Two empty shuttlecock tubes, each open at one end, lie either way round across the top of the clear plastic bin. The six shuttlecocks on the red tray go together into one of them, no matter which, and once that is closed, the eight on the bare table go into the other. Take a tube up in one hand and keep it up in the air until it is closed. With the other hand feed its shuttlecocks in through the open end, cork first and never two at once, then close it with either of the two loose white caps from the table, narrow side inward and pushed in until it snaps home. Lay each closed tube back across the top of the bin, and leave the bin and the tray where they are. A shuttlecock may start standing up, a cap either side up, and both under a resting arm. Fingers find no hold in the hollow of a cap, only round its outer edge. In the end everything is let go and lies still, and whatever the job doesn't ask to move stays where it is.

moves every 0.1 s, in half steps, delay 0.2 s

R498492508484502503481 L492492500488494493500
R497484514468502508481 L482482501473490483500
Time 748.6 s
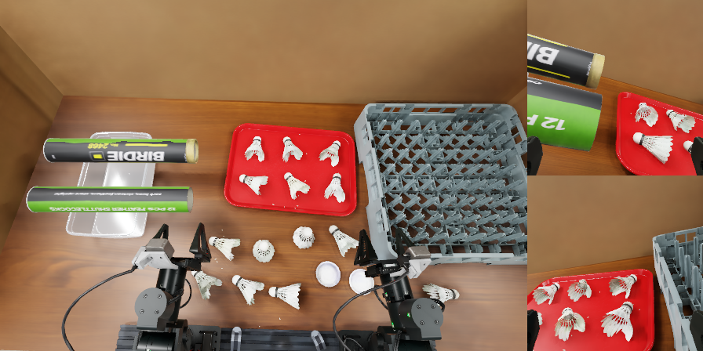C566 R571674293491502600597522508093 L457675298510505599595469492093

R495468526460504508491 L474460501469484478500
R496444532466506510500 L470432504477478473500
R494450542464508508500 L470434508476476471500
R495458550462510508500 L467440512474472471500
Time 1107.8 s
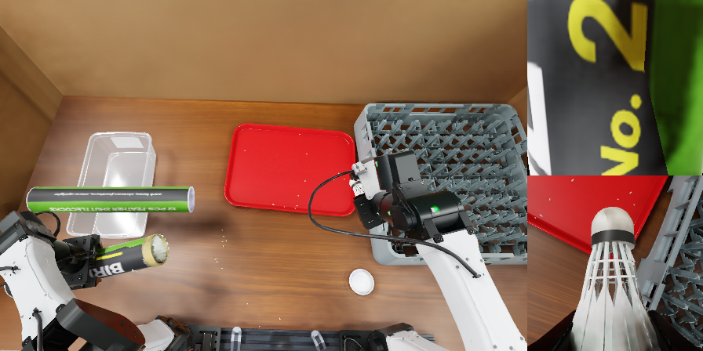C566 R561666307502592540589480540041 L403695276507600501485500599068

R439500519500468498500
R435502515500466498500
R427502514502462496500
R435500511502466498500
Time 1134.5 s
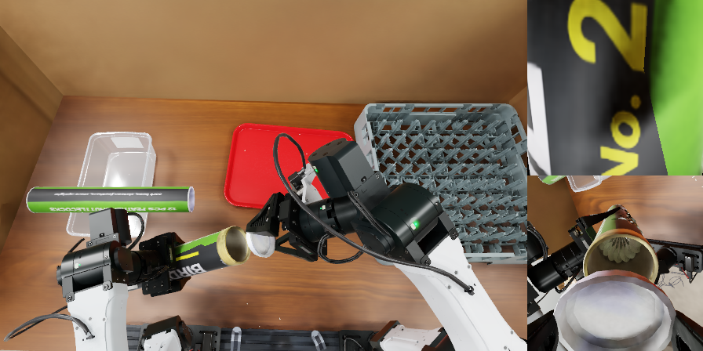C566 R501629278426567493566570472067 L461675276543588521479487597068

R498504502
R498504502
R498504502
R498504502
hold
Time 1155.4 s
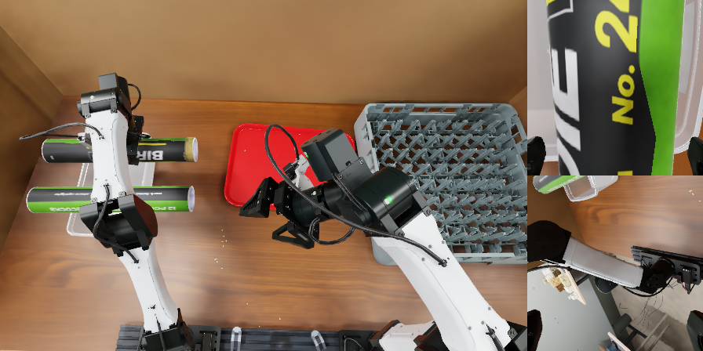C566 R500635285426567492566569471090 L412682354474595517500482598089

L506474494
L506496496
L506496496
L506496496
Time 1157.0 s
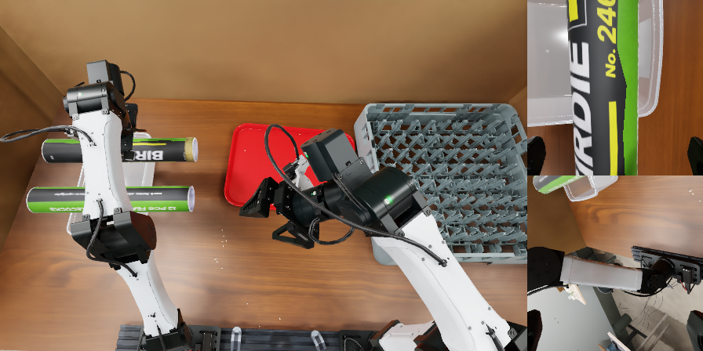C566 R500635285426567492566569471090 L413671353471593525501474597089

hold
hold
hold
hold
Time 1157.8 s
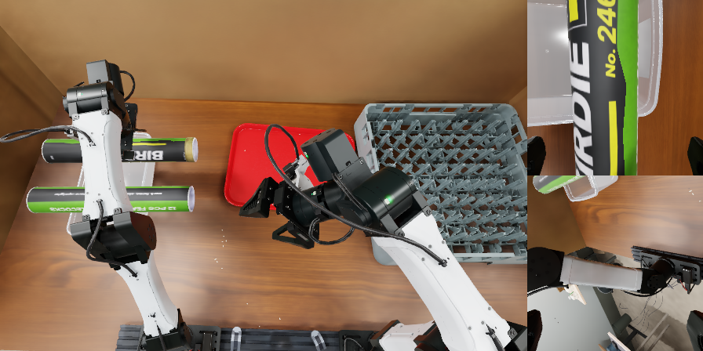C566 R500635285426567492566569471090 L413671353471592525501474597089

hold
hold
hold
hold
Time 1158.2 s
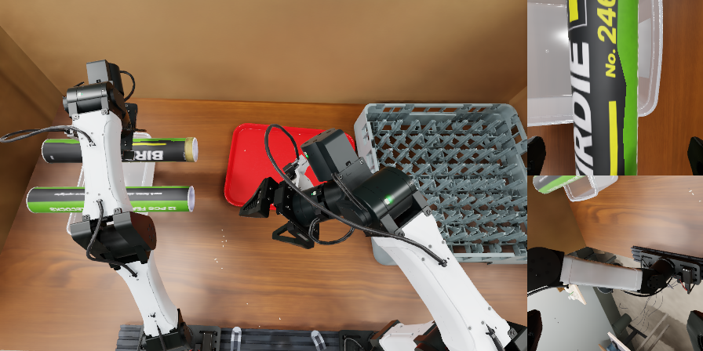C566 R500635285426567492566569471090 L413671353471592525501474597089

done
